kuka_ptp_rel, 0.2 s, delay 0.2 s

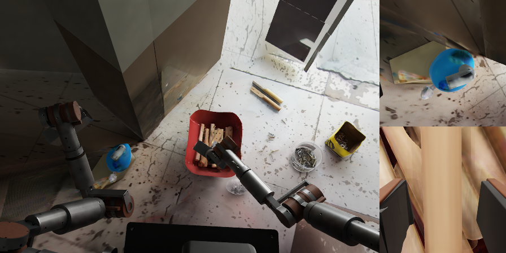R joints -61 107 70 -40 -18 55 76, 480 -31 72, 36 1 -93, -47 -86 -20, 38. L joints -114 -107 73 -118 24 120 -26, 451 452 334, 24 0 -97, 64 -75 15, 72. Camera 35 48 1477, 37 1 -93, 5 -100 1

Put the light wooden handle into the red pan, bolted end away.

R: PTP_REL {A1 -1.17, A2 -0.40, A3 -0.98, A4 -3.75, A5 0.68, A6 2.60, A7 -0.34}
R: GRIP(36.6)
